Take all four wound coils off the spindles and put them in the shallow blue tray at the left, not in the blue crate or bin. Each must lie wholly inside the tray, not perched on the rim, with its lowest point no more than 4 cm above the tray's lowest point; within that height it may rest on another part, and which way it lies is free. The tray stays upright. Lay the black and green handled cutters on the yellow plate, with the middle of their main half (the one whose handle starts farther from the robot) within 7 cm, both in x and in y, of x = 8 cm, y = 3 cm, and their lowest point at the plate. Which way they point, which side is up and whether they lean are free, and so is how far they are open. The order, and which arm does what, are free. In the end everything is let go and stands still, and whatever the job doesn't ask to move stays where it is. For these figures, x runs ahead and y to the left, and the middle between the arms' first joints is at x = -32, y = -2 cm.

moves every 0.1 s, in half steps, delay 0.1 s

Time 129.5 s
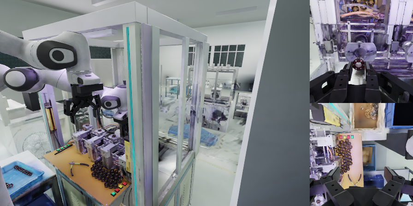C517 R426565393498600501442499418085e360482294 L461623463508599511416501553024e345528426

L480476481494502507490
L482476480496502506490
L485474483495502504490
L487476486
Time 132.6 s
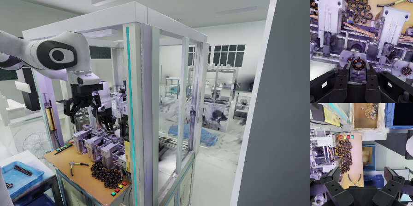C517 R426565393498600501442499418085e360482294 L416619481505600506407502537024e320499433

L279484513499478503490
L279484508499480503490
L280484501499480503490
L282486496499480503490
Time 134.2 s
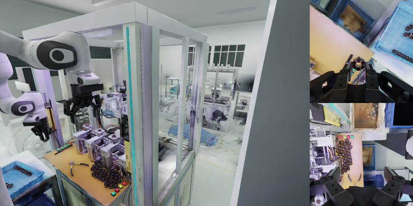C517 R426565393498600501442499418085e360482294 L304638474501600502400501492024e284480423

L351626446495480503490
L354636451494478501490
L362646459496476500490
L367654465496476500490
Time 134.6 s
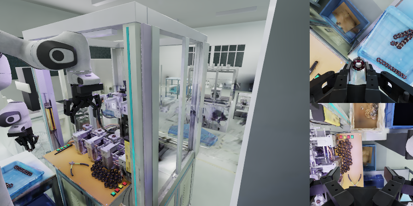C517 R426565393498600501442499418085e360482294 L281653467499600502402500479024e280489440

L381666476496476497490
L393678484496476497490
L418694490496484497490
L437704492498490496490
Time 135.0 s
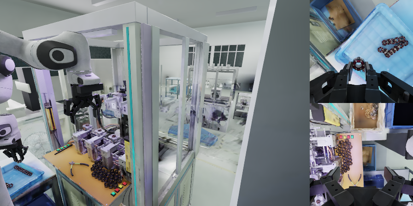C517 R426565393498600501442499418085e360482294 L262673463498600501407498464024e268511461

L465708496
L486708498
L500682500500504496490
L511654504502504495490
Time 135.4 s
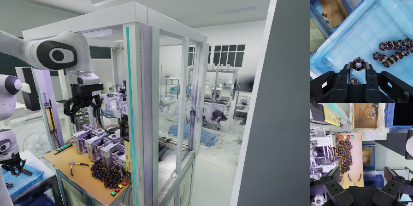C517 R426565393498600501442499418085e360482294 L253700462497600499408497461024e261540471

L514610507502502495490
L516574510504500494490
L514540511502498495490
L511520510502496495490
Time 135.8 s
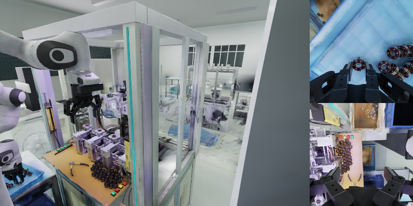C517 R426565393498600501442499418085e360482294 L253717461497600499407497463024e261557473

L512508508502496495490
L512504503502496495490
L513504500500496496490
L513504500500496496490
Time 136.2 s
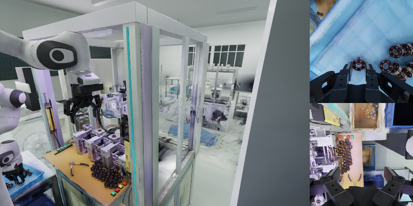C517 R426565393498600501442499418085e360482294 L253718462497600500407498464024e261559473

L513504500500498496490e488502497
L509504500e488502497
L504504500
hold
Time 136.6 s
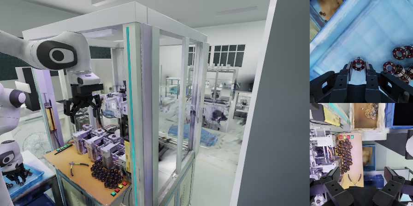C517 R426565393498600501442499418085e360482294 L255718462499600500408499462024e260559473

L496502497
hold
hold
hold
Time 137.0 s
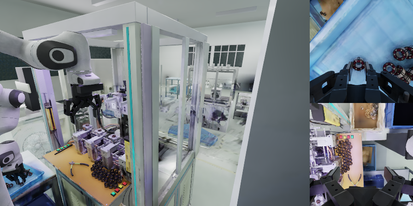C517 R426565393498600501442499418085e360482294 L255719462500600500408500461024e259559473

hold
hold
hold
L498500501500498500516
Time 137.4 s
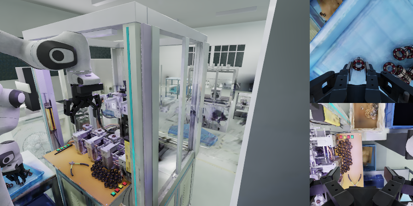C517 R426565393498600501442499418085e360482294 L255719462500600500407500463024e259560472

L498498501500498500516
L498498501500498500516
L500498500500500500508
L500486500
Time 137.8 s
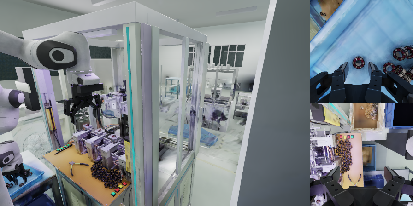C517 R426565393498600501442499418085e360482294 L255719462500600500407500462039e258559472

L500474500
L500434500
L500394500
L508340498498506501500
L514298496498512501500
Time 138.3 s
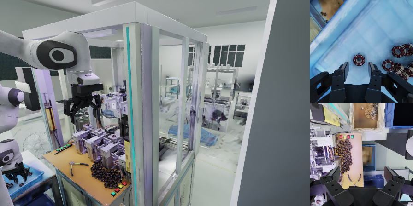C517 R426565393498600501442499418085e360482294 L255715463500600501407500463039e259554472

L536276492498516501509
L556266487496520500509
L587278484494522501508
L609290482492524502500
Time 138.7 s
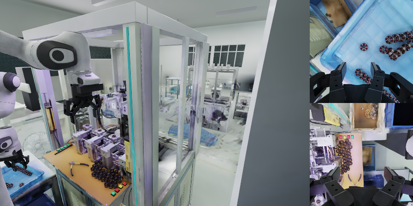C517 R426565393498600501442499418085e360482294 L259689466500600503405501469048e262529468

L630306486494524501500
L643320489495520503500
L650334496496516502500
L652342500497514504500
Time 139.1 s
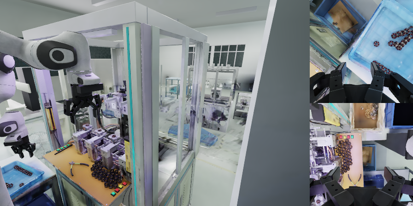C517 R426565393498600501442499418085e360482294 L276665469501600501401501484048e275501453

L655352507499516503500
L653360511501516502500
L653370517501518502500
L651380525501518502500
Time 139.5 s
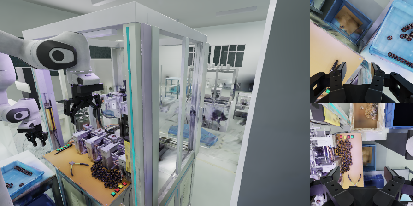C517 R426565393498600501442499418085e360482294 L300645473501600501400501496048e285484431

L654390537501518502500
L659398543500518500500
L666410540498518501500
L672418533498518501500
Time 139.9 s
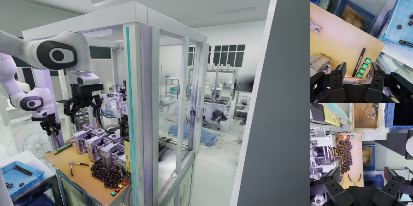C517 R426565393498600501442499418085e360482294 L323629481501600503401500511048e287478418

L680436522498518501500
L687450512498518501500
L692474499496518502500
L694496491497520504500
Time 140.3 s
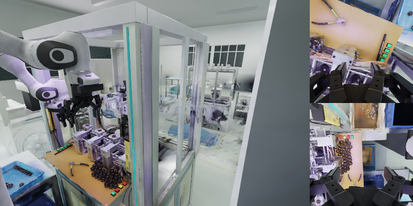C517 R426565393498600501442499418085e360482294 L349616486502600504403501524048e291479416

L696512486497520504500
L696522486498522505500
L698524485498522505500
L697522488499522507500
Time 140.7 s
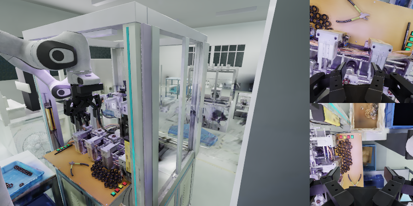C517 R426565393498600501442499418085e360482294 L377614484504600503407502537048e300484423

L699520487501520506500
L700518489501520506500
L682528488503518505500
L663538490503516505500
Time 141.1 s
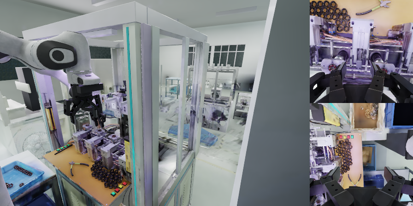C517 R426565393498600501442499418085e360482294 L405615482504600502413503550048e313494431

L623562494503508505500
L590580498503502505500
L553588500503496507500
L527588501505494506500
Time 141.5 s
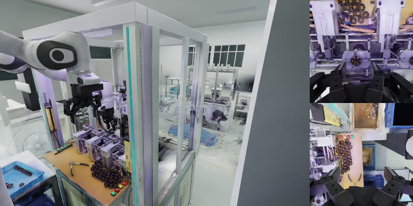C517 R426565393498600501442499418085e360482294 L423622481505600501417503556048e323505436

L515566500505494506500
L513544499506496504500
L514524496508496503500
L515514495510496502500
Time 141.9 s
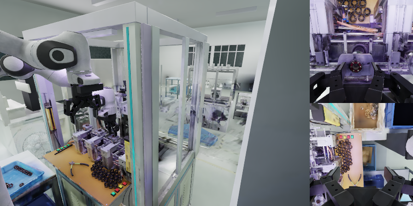C517 R426565393498600501442499418085e360482294 L424632482503600499417503555048e327512440

L515510493510496502500
L514508491510496502500
L513508490508496503500
L511508490508496503500
L512508492508496503500
L512508492508496503500
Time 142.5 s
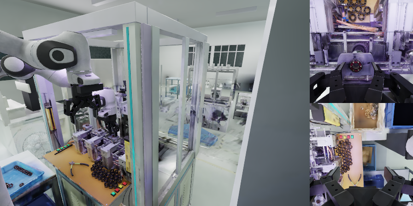C517 R426565393498600501442499418085e360482294 L424632483503600500417502556048e328513439

L511508490507496501500
L510506493
L505504497
hold
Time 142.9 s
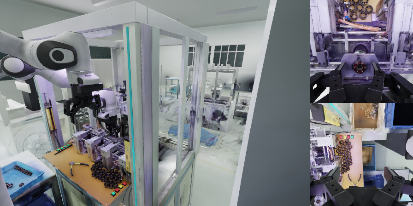C517 R426565393498600501442499418085e360482294 L426633481502600503416500555048e329513438

L497502504
L497504504
L497504504
L497504504
L496504502
L496504502
L496504502
L496504502
L496504502500500500460
L496504502498500501460
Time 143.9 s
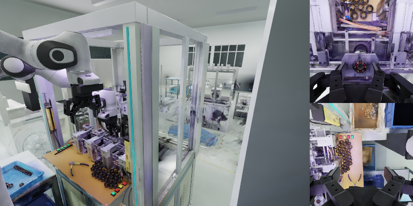C517 R426565393498600501442499418085e360482294 L427633481502600504416500554046e329513438

L495504503498500501460
L496508500498500501469
L500508496498502501476
L500508496498502501476
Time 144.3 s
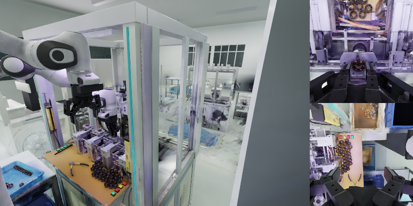C517 R426565393498600501442499418085e360482294 L426632482502600504416499554024e329513438

L500496496498502501476
L500484496
L500460496
L500436496
L500424496
L500414496
L499422494
L496436491
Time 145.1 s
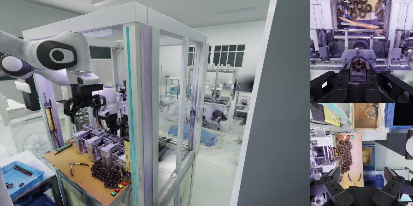C517 R426565393498600501442499418085e360482294 L427628483502600505416499554024e328512437

L492454482
L492466477495502503490
L491470476493502503490
L493470479495502503490
